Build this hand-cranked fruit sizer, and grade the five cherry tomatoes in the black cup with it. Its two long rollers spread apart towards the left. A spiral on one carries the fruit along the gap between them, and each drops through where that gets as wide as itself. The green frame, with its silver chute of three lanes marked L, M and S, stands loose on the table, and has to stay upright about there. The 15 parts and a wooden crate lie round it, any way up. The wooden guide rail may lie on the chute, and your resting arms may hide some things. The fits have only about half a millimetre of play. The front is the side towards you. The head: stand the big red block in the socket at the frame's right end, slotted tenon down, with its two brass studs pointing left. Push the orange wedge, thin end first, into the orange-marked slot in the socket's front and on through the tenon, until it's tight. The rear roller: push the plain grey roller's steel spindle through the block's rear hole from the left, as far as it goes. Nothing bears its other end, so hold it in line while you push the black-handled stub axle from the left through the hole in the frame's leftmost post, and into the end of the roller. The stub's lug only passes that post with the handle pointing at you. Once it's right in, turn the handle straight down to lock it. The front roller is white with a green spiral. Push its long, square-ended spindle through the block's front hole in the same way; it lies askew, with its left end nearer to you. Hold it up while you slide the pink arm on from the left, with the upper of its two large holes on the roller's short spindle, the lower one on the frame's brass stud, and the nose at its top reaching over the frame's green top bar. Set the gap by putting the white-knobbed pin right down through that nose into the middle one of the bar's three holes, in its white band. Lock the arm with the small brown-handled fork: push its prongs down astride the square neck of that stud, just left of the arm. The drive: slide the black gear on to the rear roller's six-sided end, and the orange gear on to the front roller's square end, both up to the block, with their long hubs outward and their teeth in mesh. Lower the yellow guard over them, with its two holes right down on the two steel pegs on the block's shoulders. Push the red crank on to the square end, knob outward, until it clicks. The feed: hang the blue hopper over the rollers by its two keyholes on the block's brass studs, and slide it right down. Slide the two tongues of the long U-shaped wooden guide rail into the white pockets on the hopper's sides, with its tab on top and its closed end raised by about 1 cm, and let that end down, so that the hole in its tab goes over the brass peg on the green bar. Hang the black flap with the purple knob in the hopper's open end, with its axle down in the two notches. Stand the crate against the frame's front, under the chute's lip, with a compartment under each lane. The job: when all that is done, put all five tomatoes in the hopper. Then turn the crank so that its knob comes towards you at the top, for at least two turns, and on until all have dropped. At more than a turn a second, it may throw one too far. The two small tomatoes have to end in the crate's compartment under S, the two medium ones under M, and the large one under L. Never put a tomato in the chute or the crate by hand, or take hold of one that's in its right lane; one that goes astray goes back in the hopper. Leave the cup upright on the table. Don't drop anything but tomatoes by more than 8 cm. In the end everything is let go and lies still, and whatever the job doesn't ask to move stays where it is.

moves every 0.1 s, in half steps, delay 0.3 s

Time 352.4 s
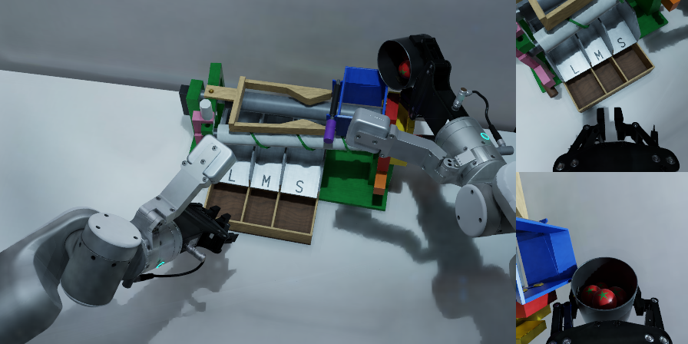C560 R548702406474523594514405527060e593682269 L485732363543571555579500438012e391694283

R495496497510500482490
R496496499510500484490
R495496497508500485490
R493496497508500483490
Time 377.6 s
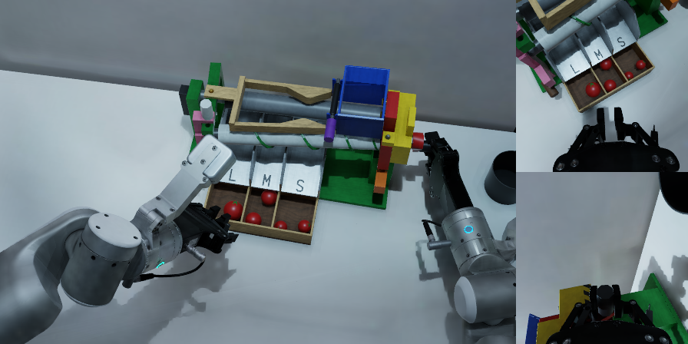C560 R561738397483518597502598482017e565722254 L485732363543571555579500438012e391694283

R496492503
R496492503
R496492503
R496492503
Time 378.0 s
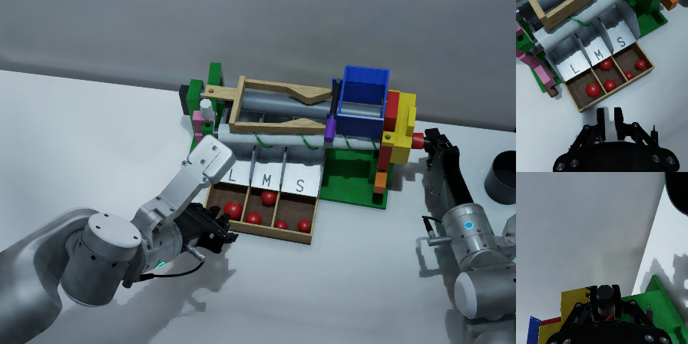C560 R561737398483518597502598482017e565722255 L485732363543571555579500438012e391694283

R496492503
R496492501
R496494501
R498494500
R498496500
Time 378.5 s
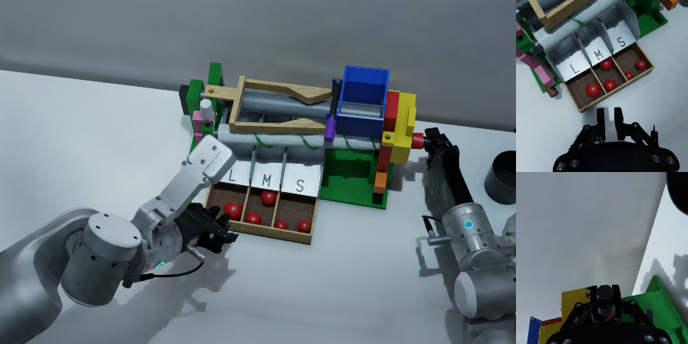C560 R561737398483518597502598482017e565722255 L485732363543571555579500438012e391694283

R498496500
R498496500
R498496500
R498496500
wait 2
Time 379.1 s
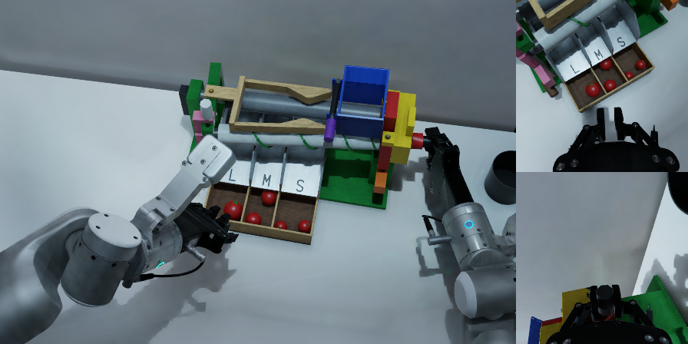C560 R561737398483518597502598482017e565722255 L485732363543571555579500438012e391694283

hold
hold
hold
R500502500500500500516
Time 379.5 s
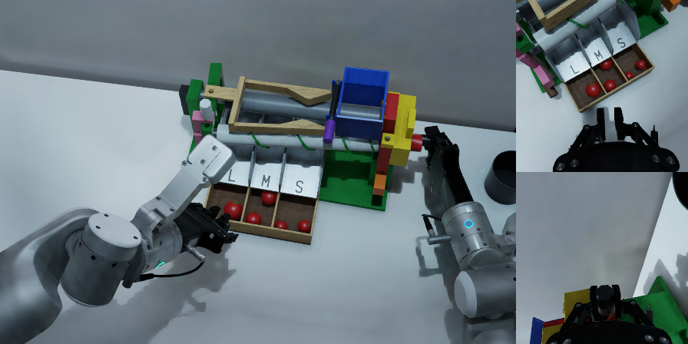C560 R560736398483517597502598483017e564722255 L485732363543571555579500438012e391694283

R500502500500500500516
R509506480496502499511
R514508461
R519506451
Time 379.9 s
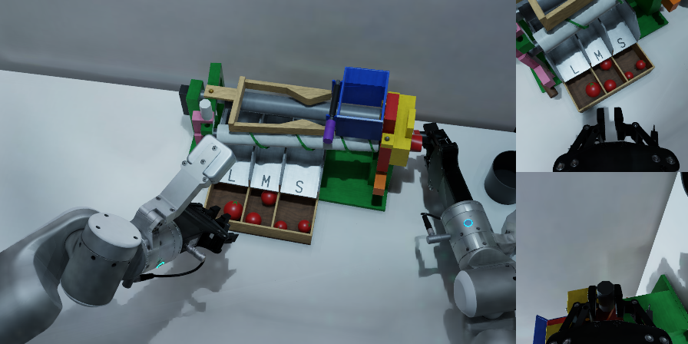C560 R559734399482516597502599485030e565722254 L485732363543571555579500438012e391694283

R517508451
R516510459
R515510465
R514510472
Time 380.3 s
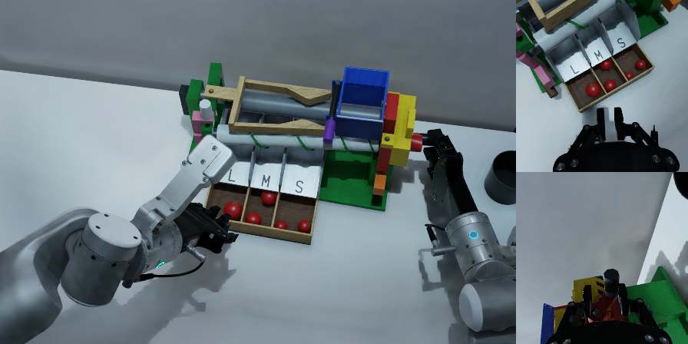C560 R560733392482517597502599484032e565725249 L485732363543571555579500438012e391694283

R513512476
R511512480
R511512480
R511510482
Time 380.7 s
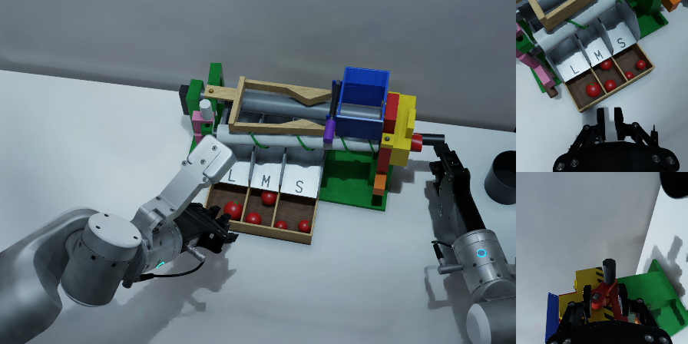C560 R561732386482517597502599484032e567727243 L485732363543571555579500438012e391694283

R511510482
R512510484
R511512490
R509514495
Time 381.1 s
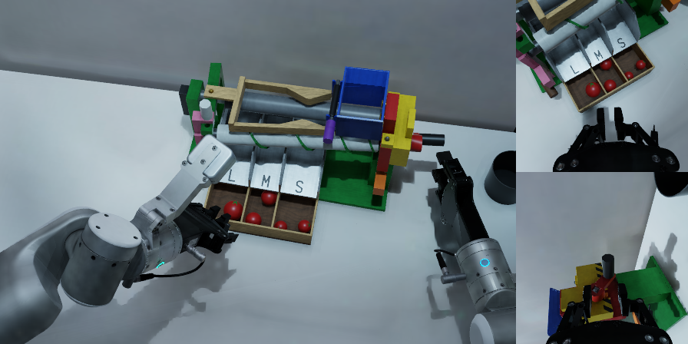C560 R562731383482517597502599484032e567728240 L485732363543571555579500438012e391694283

R508514497
R508514497
R508512497
R508512497
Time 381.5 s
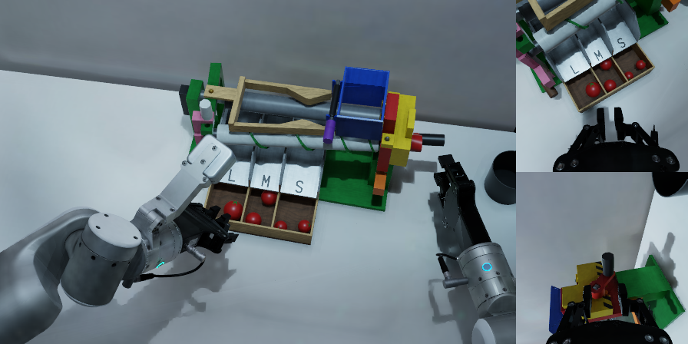C560 R562731382482517597502599484032e567728239 L485732363543571555579500438012e391694283

R506510497
R506506499
R504504499
hold
hold
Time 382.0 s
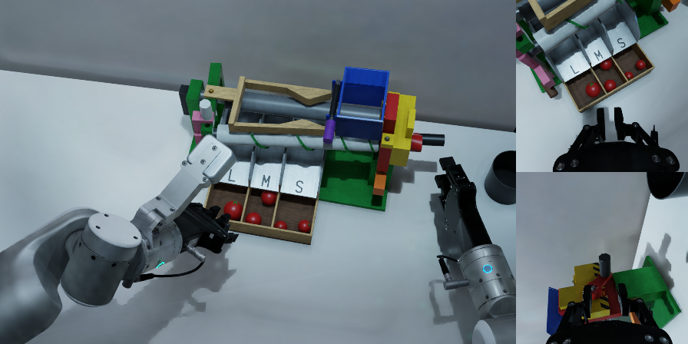C560 R563732381483517597502598483032e567728238 L485732363543571555579500438012e391694283

hold
hold
hold
hold
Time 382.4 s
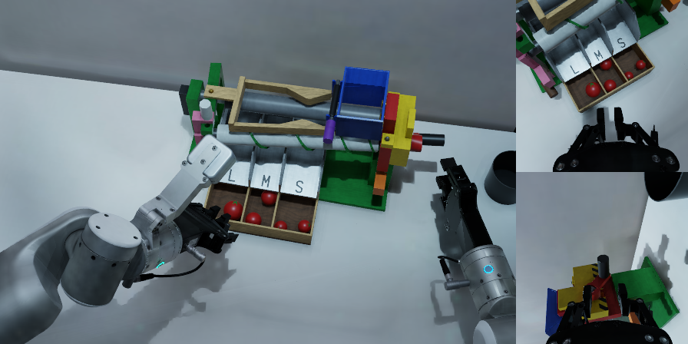C560 R563733381483518597502598482032e568728238 L485732363543571555579500438012e391694283

hold
hold
hold
hold
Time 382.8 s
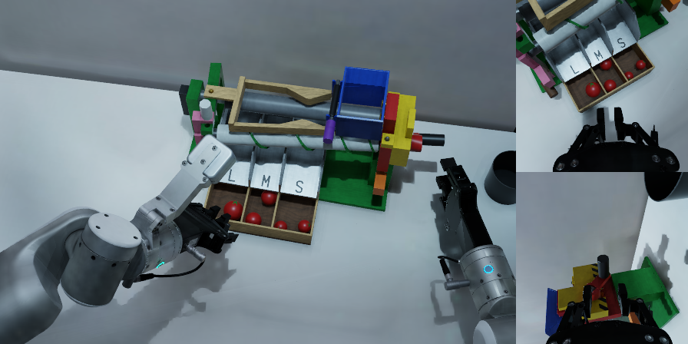C560 R563733381483518597502598482032e568728238 L485732363543571555579500438012e391694283

hold
hold
hold
hold
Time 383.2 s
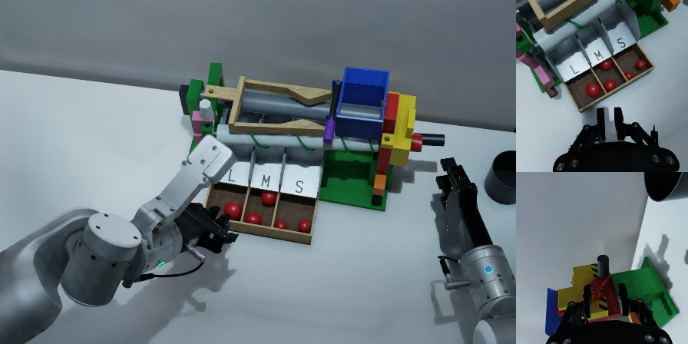C560 R563733381483518597502598482032e568728238 L485732363543571555579500438012e391694283

done
